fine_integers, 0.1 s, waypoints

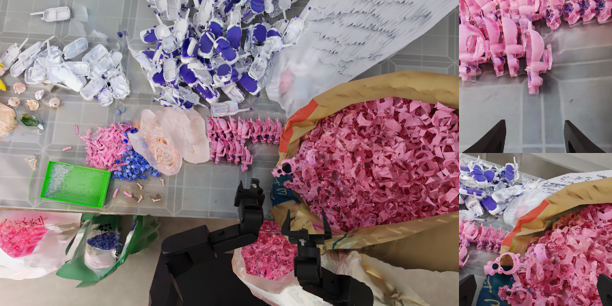R 429 -228 339, 96 -1 -28, 8 -96 28, 99. L 521 -54 96, 71 8 -70, -4 -99 -16, 48. Camera 449 9 1509, 13 1 -99, 5 -100 0
42902,-22756,33930,23575,3424,17610,9912,52057,-5443,9578,-27748,1462,-11589,4778

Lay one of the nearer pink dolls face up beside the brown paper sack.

42902,-22756,33930,23575,3424,17610,9887,53056,-5392,7578,-27278,1663,-11218,3358
